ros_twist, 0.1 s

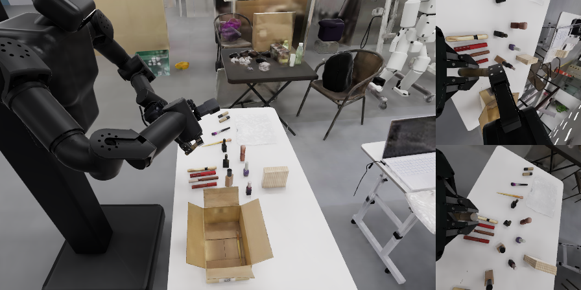R 420 4 213, 23 34 -91, 43 -88 -22, 18. L 378 -2 173, 66 -47 -58, -21 -86 46, 18. Camera 492 -793 860, 0 77 -64, 100 -1 0

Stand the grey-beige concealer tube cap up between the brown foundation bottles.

right_twist: {linear: {x: -0.019, y: -0.008, z: -0.012}, angular: {x: 0.00, y: 0.00, z: 0.00}}
right_gripper: {position: 0.000}
left_twist: {linear: {x: 0.005, y: 0.003, z: 0.003}, angular: {x: 0.00, y: 0.00, z: 0.00}}
left_gripper: {position: 0.000}
